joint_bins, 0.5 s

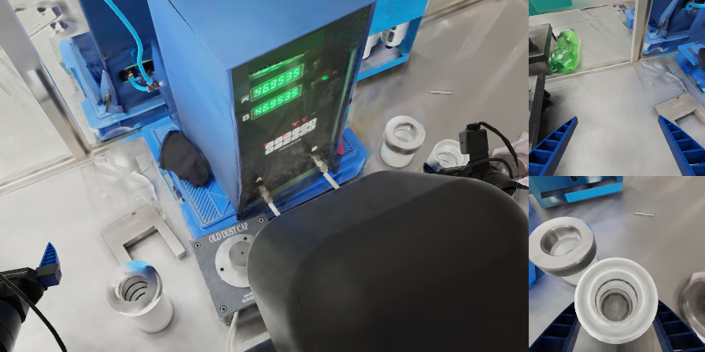R joints 33 -39 -16 -126 158 -44 119, 302 -480 61, 70 -26 -67, -34 -94 1, 70. L joints -8 14 32 -126 -138 -82 -63, 444 321 171, 80 -21 -57, -25 -97 0, 102. Camera 15 81 955, 43 -22 -88, -45 -89 0

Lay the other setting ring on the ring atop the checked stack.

127 130 129 130 130 131 128 254 128 128 128 128 128 128 128 255
